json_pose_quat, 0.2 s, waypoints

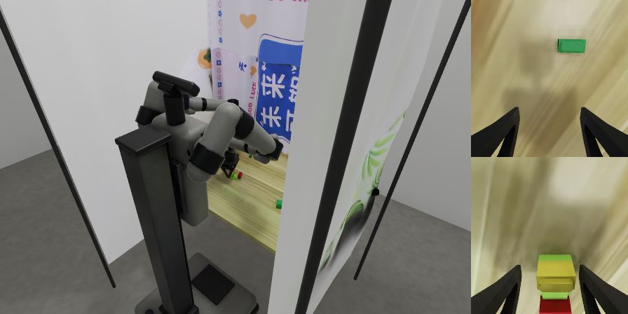R 347 88 29, 0 0 -100, 94 35 0, 52. L 560 183 84, 9 -14 -99, -87 -50 -1, 55. Camera -524 -661 912, 64 52 -56, 63 -77 0
{"right": {"position": [0.347, 0.088, 0.029], "rotation": [0.002, -0.568, -0.823, 0.000], "gripper": 0.052}, "left": {"position": [0.560, 0.183, 0.084], "rotation": [0.040, 0.862, -0.500, 0.075], "gripper": 0.055}}

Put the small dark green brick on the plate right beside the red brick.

{"right": {"position": [0.347, 0.079, 0.059], "rotation": [0.004, -0.542, -0.840, 0.005], "gripper": 0.051}, "left": {"position": [0.560, 0.151, 0.089], "rotation": [0.042, 0.859, -0.505, 0.078], "gripper": 0.056}}
